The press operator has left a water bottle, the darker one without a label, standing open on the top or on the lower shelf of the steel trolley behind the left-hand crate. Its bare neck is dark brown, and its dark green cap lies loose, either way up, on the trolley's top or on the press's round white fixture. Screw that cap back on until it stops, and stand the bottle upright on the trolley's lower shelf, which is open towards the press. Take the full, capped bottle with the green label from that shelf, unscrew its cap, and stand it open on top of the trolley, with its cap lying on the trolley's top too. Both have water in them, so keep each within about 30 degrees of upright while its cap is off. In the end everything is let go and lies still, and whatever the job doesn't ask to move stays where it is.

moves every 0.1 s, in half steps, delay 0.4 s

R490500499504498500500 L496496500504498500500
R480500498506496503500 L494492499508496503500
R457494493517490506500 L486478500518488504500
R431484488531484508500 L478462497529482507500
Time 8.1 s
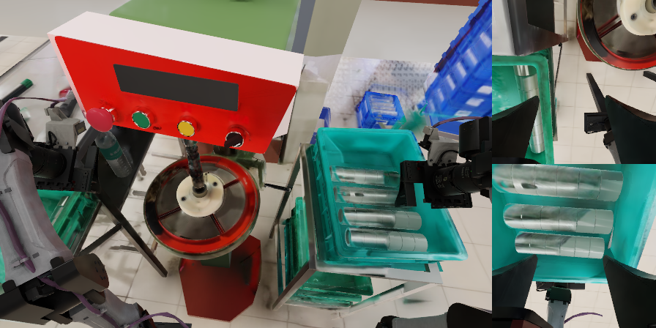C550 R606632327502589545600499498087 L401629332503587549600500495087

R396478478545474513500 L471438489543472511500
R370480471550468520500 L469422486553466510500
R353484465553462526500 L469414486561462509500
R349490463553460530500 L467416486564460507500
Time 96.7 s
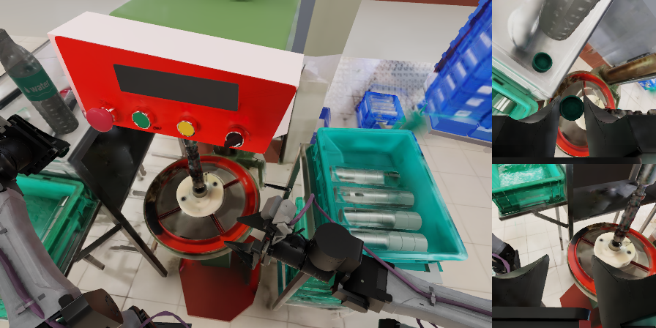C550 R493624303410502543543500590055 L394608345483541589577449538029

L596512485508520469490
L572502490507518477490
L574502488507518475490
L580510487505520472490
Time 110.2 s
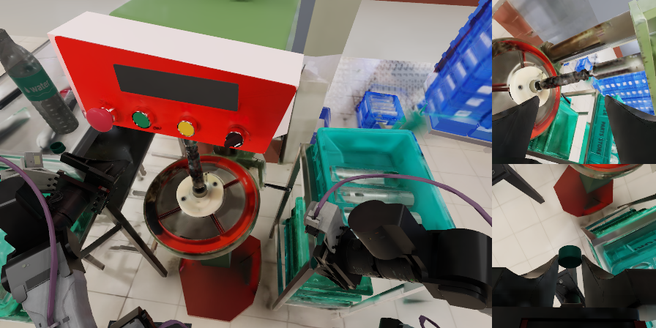C550 R540633289447578533553500585029 L425615334507520598555418513086

R513504495496498496490 L406486515496476534500
R509504495 L408486516496476534500
R509504495 L408486516496476534500
R509504495 L404484515496476534500
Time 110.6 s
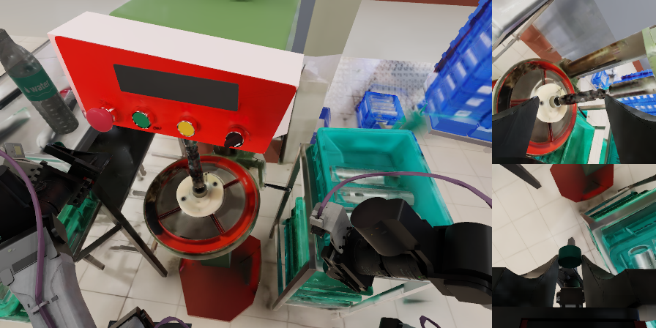C550 R545633288454583531554499584029 L413614338494522597563426521086

R509504495 L404484513496476534500
R509504495 L404486513494474534500
R507504495 L404486513494474534500
R505502494 L404486511494474532500
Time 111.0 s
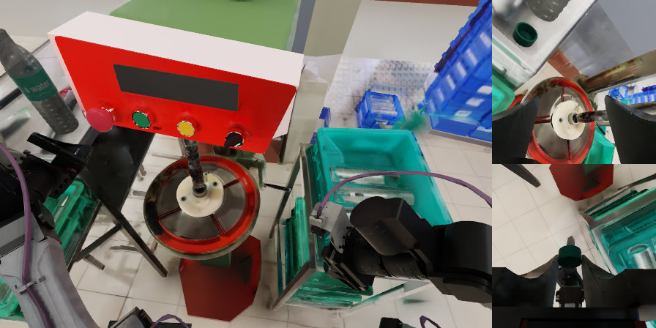C550 R545633288454584531554499584029 L400612342481521596571436529086

R503502494 L400486511492474531500
R504502496 L400486513492474531500
R504502496 L402486513492474531500
R502502496 L400488511492474531500
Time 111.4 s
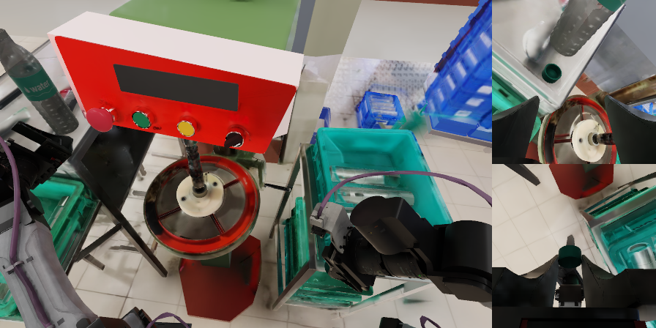C550 R546633287455584530554499584029 L387609346468518593577447537086

R503502494 L398486510492472531500
R503502494 L400488509493472529500
R502502496 L402490509493472529500
R503502494 L401490507492472531500
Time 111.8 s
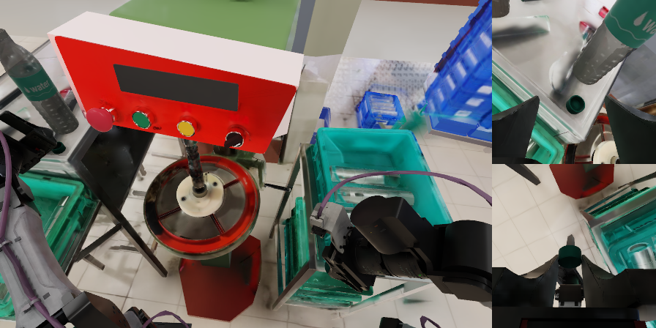C550 R546633287455584530554499584029 L373607350456514589579460546086

R503502494 L403490507491474529500
R502502496 L401490507491472529500
R503502494 L403490507491472529500
R503502494 L409492504493474527500
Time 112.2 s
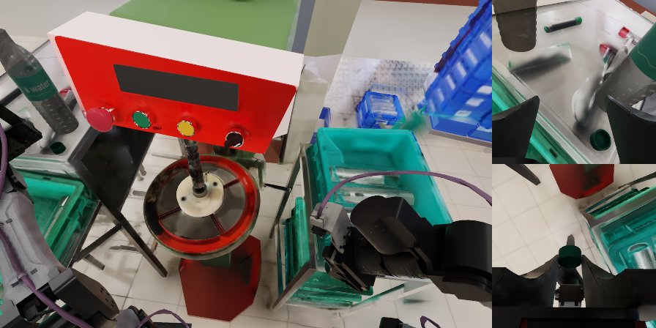C550 R546633287455584530554499584029 L359604354445508583579472555086

R502502496 L432498496492478519500
R503502494 L440500495492480515500
R503502494 L446494496494482515500
R503502494 L448494496496484516500
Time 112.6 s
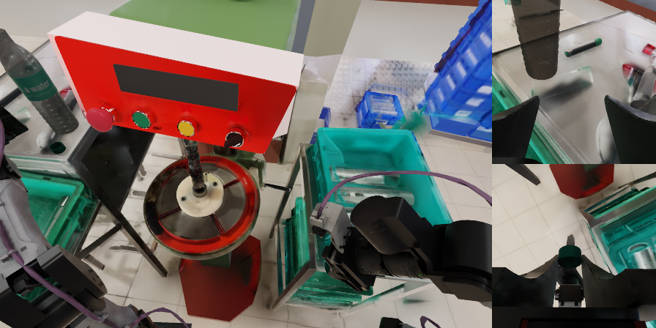C550 R546633287455584530554499584029 L346602358436500577576485564086

R502502496 L452500497495486511500
R502502496 L456504495495488509500
R502502496 L460502493495488509500
R502502496 L465502492495488507500
